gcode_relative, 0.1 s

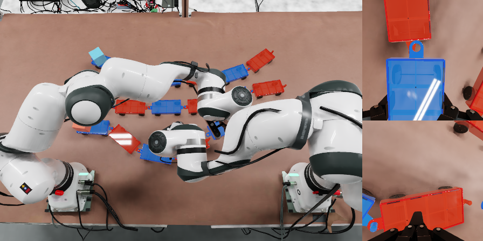R 124 -3 59, 16 -30 -94, 41 -85 34, 0. L 221 -163 71, 2 2 -100, 90 43 3, 72. Camera -93 17 1041, 34 1 -94, 0 -100 -1

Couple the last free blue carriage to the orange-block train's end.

T2 G91 G1 X0.3 Y0.1 Z-0.1 A-0.1 B-0.2 C0.1 S32.1
